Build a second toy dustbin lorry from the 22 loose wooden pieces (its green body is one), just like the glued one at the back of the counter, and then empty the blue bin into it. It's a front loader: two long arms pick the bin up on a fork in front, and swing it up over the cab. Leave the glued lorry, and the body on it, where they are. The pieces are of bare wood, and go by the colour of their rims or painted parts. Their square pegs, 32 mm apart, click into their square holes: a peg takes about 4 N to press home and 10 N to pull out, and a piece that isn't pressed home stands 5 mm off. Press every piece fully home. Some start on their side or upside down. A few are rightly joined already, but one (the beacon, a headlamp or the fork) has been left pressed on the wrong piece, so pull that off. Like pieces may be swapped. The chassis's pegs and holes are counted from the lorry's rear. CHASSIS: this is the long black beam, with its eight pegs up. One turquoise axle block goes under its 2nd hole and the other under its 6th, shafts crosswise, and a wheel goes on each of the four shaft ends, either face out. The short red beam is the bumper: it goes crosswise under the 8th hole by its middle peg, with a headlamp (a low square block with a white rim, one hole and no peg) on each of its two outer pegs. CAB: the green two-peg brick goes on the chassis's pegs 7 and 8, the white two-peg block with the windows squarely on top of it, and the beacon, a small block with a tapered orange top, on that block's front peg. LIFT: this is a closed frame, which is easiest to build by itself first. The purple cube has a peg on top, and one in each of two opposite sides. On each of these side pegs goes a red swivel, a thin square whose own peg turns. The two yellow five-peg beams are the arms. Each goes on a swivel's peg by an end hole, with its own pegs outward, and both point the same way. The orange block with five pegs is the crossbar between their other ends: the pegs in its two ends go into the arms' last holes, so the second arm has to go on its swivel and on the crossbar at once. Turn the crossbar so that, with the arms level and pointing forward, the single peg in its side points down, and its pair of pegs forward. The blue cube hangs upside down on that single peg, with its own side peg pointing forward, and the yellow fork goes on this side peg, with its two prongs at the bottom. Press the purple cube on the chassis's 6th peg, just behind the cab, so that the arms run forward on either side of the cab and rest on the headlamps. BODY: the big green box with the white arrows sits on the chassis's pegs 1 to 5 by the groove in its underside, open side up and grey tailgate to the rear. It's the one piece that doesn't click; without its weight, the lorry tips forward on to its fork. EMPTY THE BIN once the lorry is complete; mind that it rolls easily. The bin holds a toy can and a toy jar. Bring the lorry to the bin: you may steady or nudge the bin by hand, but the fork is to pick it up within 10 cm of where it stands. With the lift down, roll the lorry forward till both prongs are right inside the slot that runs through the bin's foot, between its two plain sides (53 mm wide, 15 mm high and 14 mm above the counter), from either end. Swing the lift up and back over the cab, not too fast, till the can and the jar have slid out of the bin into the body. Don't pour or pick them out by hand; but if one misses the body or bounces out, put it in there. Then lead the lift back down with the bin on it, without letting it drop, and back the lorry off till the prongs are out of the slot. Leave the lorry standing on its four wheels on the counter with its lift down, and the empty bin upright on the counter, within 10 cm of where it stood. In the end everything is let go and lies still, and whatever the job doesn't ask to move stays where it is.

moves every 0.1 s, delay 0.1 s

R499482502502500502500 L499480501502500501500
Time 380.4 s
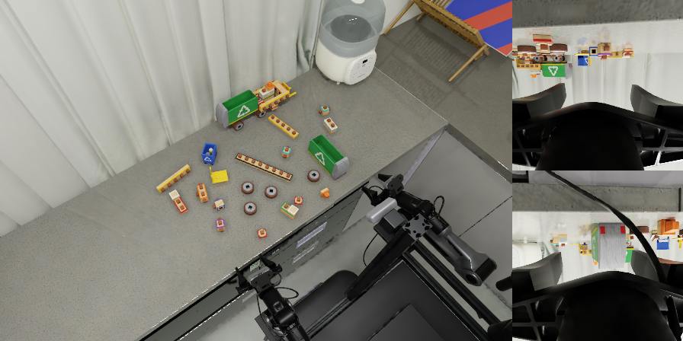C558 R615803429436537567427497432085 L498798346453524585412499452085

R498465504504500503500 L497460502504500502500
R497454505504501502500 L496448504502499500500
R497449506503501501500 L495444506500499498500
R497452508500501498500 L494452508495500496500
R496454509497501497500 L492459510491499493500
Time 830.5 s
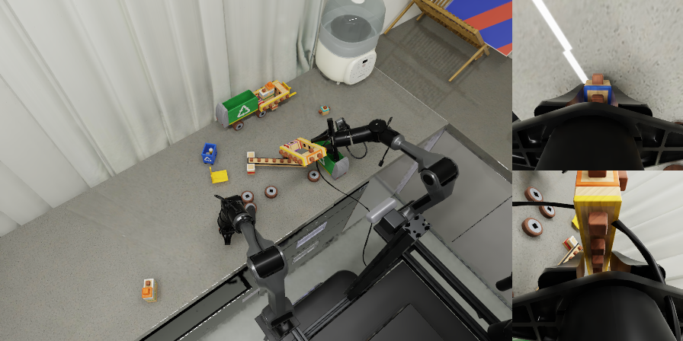C558 R554764445405532503472415545031 L475809382485599502491497600031

R501498505517502494490 L501466500504501502490
R501498507516503495490 L502469501505502502490
R501497508516503495490 L501470501506502502490
R501497508514503496490 L501473502505502502490
R501497509511503497490 L501483503503501501490
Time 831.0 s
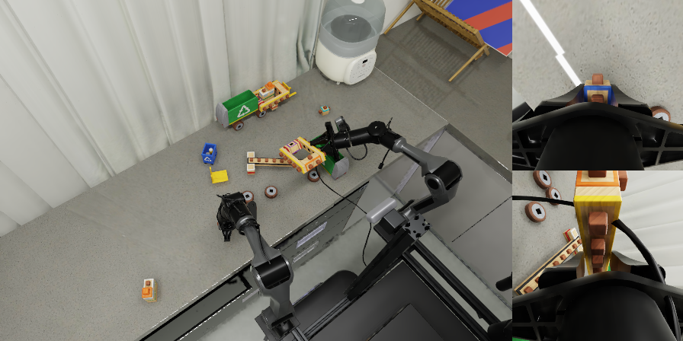C558 R554765443408538506465411529031 L475796382481598509493490599031

R501497510515503496490 L501491503
R501496511521504495490 L501495503
R501495512527504494490 L501496504
R501494512529504493490 L500496504
R502495513529504493490 L501498503
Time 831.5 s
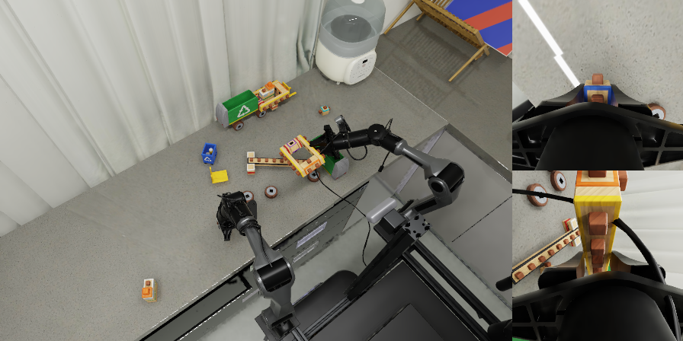C558 R553764442410541514459409506031 L475795382481598509492489599031

R502495515530504494490 L501500502
R503495516530504495490
R503494517531504495490
R503492518532504496490
R502490519533504496490
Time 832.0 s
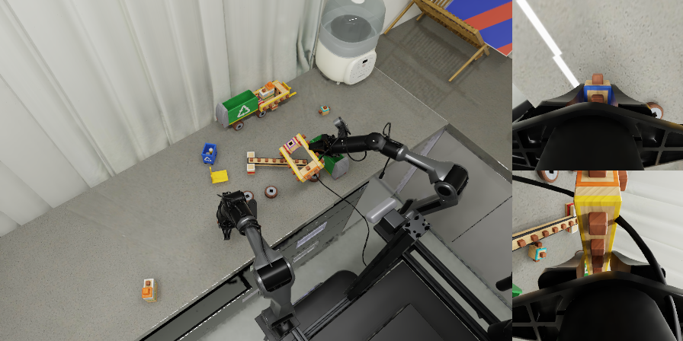C558 R553765441413542523453415476031 L475795382481598510493489599031

R502488519534503497490
R502485520535503498490
R502483520535503500490
R501480519536502501490
R500478519537502502490
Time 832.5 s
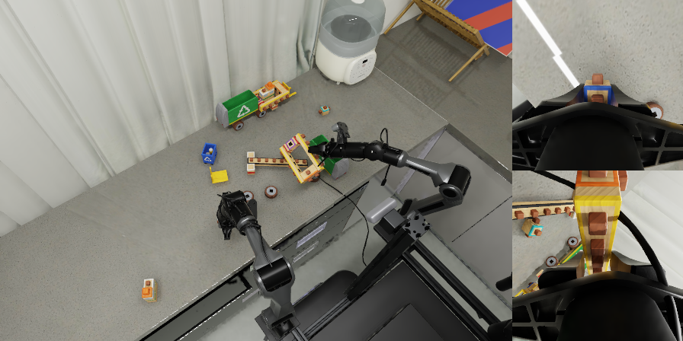C558 R553766441414540531449429452031 L475795382481598509493489599031

R500476518538501502490
R500475517535501503490
R500473516531501504490
R499472515530501505490
R499471514531500505490
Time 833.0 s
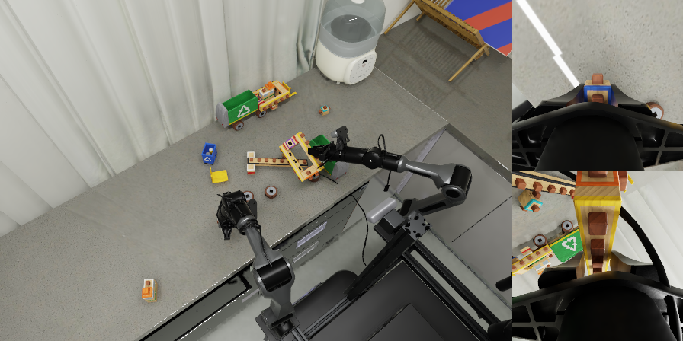C558 R553767442414534537450446432031 L475795382481598509493489599031

R498470513534499505490
R497468511537497506490
R496466509538496507490
R494464506538494508490
R493464503538493508490
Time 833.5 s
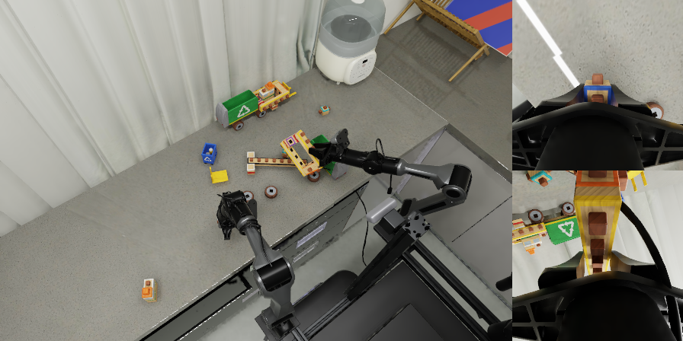C558 R554767444413527542452471417031 L475795382481598509493489599031

R493465501538492508490
R493467500538490508490
R492469499537489508490
R491470496529490508490
R491471492520492509490
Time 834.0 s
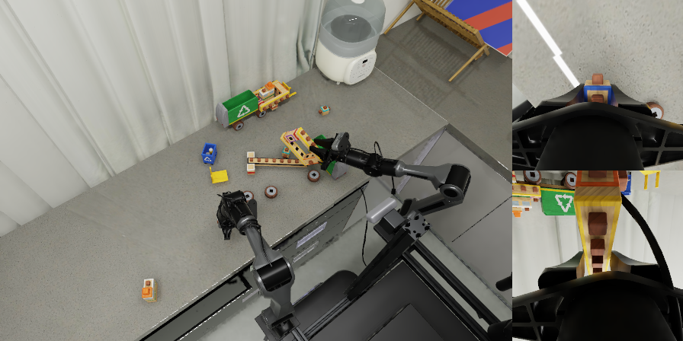C558 R554765447410515542458502409031 L475795382481598509493489599031

R491472491515493510490
R492473491513493510490
R492473491512494510490
R492473492511494510490
R493474492510494510490
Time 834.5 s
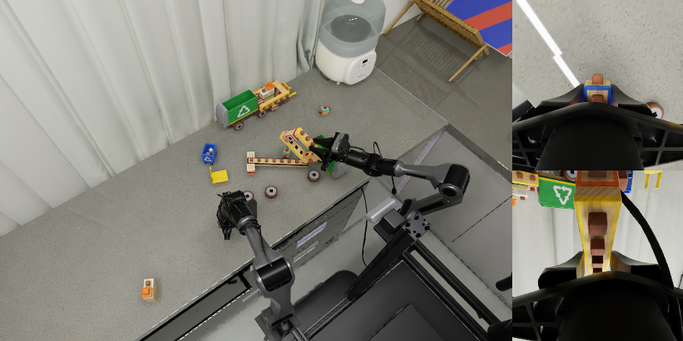C558 R553764447409512540460506409031 L475795382481598509493489599031

R494476493509495509490
R496479495506497509490
R498483497504498508490
R499487498503499506490
R499492499501499504490
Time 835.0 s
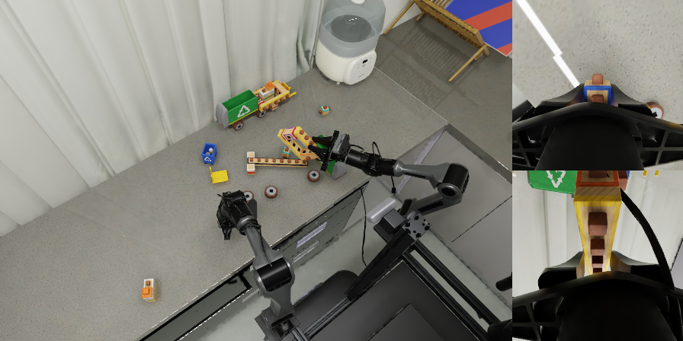C558 R552759445407503537464511407031 L475795382481598509493489599031

R500496500
hold
hold
hold
hold
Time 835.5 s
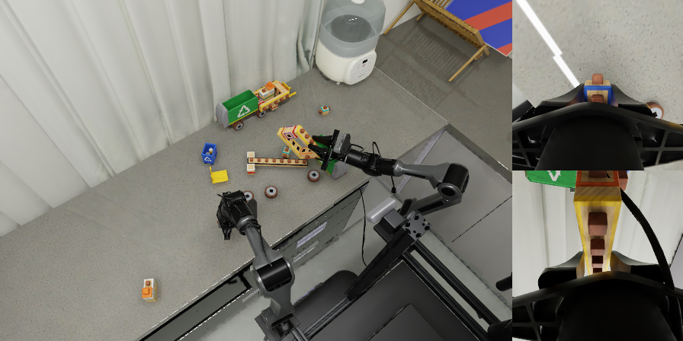C558 R552758445407502537464510407031 L475795382481598509493489599031

L502499502506495502490
L504498505511490505490
L509497509516487507490
L511495512519487508490
L513494515522488506490
L514493517524490505490
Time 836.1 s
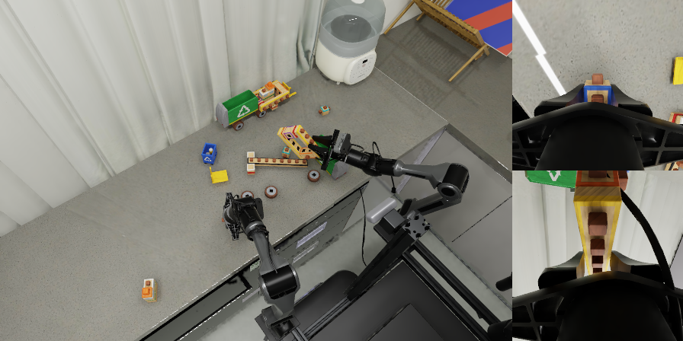C558 R552758445407502537464510407031 L480795385473594523480471594031

L516491520525491502490
L518490522525492500490
L520490523525494498490
L521490524526495497490
L522489525526496494490
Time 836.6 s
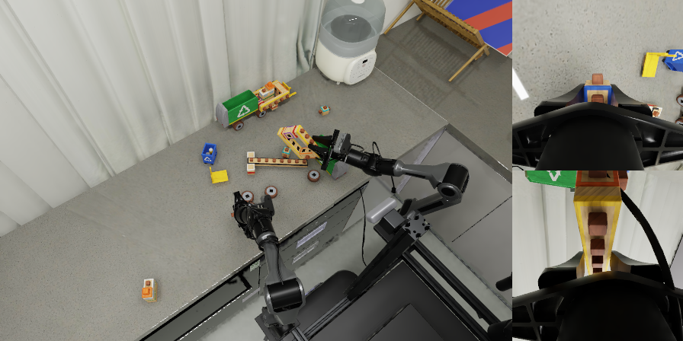C558 R552758445407502537464510407031 L489794391469584545468446578031

L523488526526497492490
L524487526525498490490
L526487526525499488490
L527486526524500486490
L529485526523501485490
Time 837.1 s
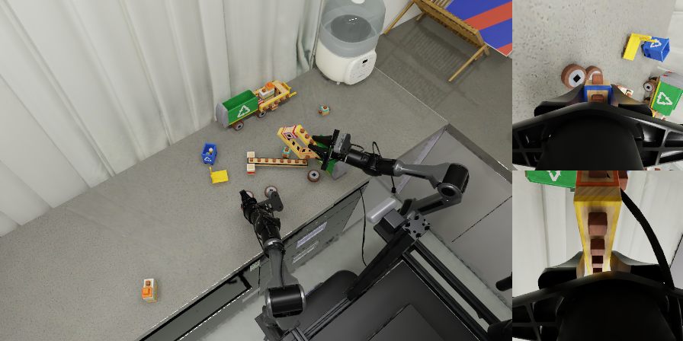C558 R552758445407502537464510407031 L498792400477570567453431555031

L529485525522502483490
L530485524521503482490
L531486524519504480490
L531487524518504479490
L531488524516505478490
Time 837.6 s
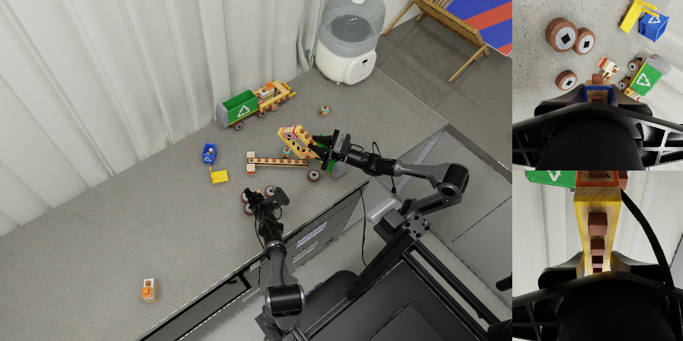C558 R552758445407502537464510407031 L507790406489559580438433541031

L531488523515504476490
L532487522514505475490
L532486521513507475490
L533485520512508474490
L532484519511508474490
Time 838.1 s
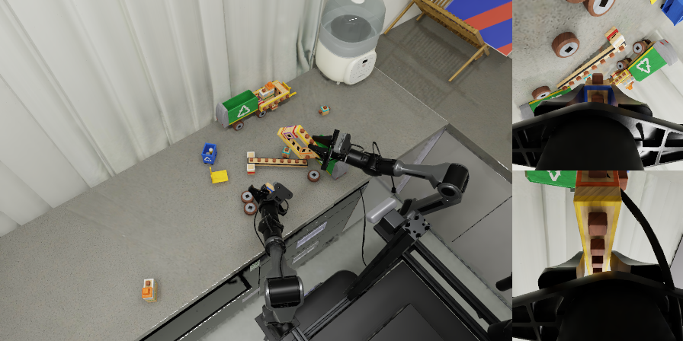C558 R552758445407502537464510407031 L517789414509547588419452534031

L530482519510507474490
L529480519509507474490
L528479519508508473490
L527479518507509473490
L527479516506509473490
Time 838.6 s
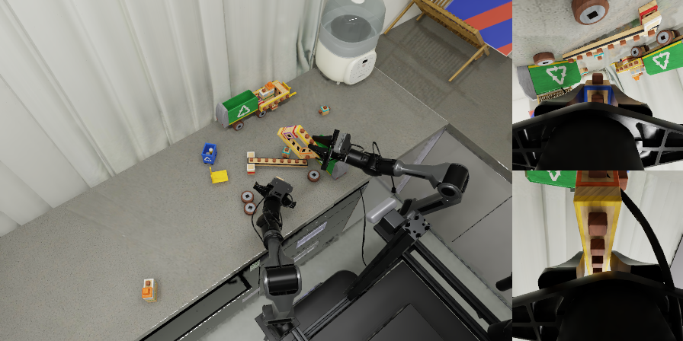C558 R552758445407502537464510407031 L525789421525539589410475536031

L527478515505509473490
L526477514504510473490
L525477513504510473490
L524476512503510473490
L524476511502511473490
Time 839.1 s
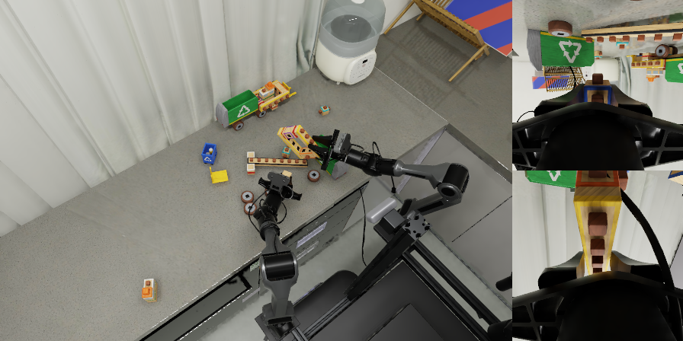C558 R552758445407502537464510407031 L534788427543529585410506544031

L523475510501511474490
L522474509500512474490
L516475505502509481490
L514474504502509482490
L513474503502508482490
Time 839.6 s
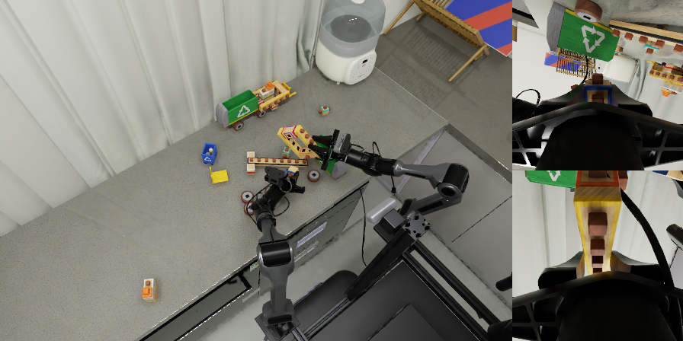C558 R552758445407502537464510407031 L540788431558522579420530551031

L512473503501508482490
L511473502501508482490
L510473502501509482490
L510473502501509482490
L510472501499511480490
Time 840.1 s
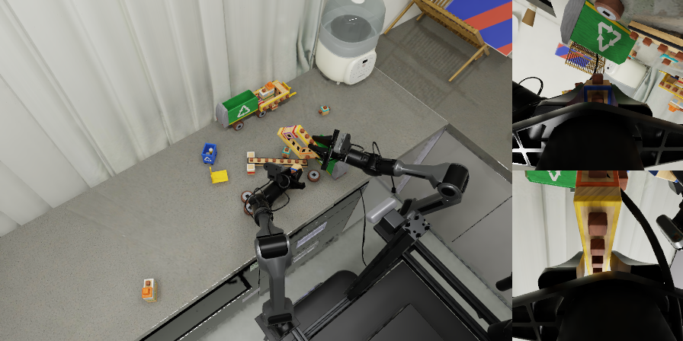C558 R552758445407502537464510407031 L544787434568515572431548554031

L509472500497512479490
L506472498499509483490
L504472496502505488490
L502472496505503492490
L502472496506502493490
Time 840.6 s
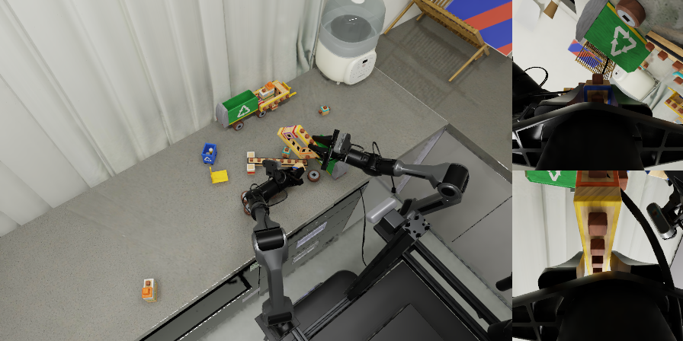C558 R552758445407502537464510407031 L546788434575511565443561555031

L501472496507502494490
L501472497507501494490
L501475498506501494490
L500480499505500496490
L499487499503500498490
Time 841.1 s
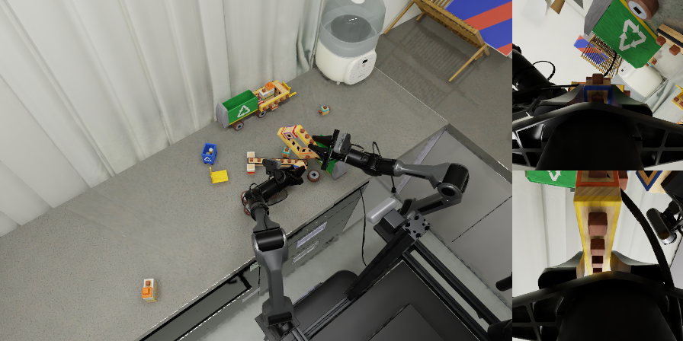C558 R552758445407502537464510407031 L546782434577505564447562558031

L499494500
hold
hold
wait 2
L502499504
L502498507500500501490
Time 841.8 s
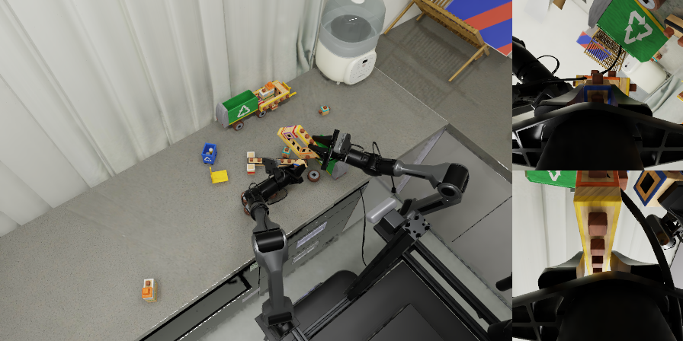C558 R552758445407502537464510407031 L546780434576503564447561559031

L503499509
L504503510498499501490
L505507510497499502490
L504508510497499502490
L504508510497499501490
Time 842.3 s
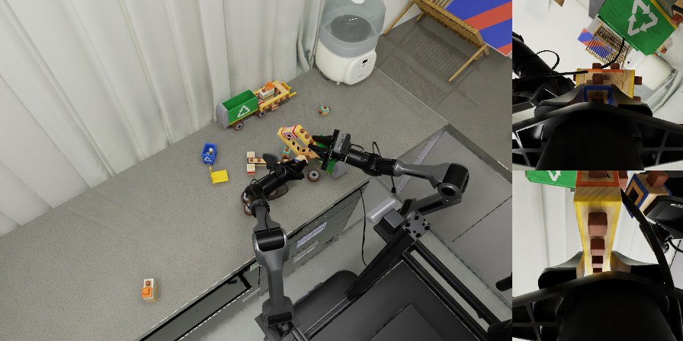C558 R552758445407502537464510407031 L547777437576502564447559561031

L503509507497499501490
L502509505497499501490
L501508503497499501490
L501507503497499501490
L501507503497499502490
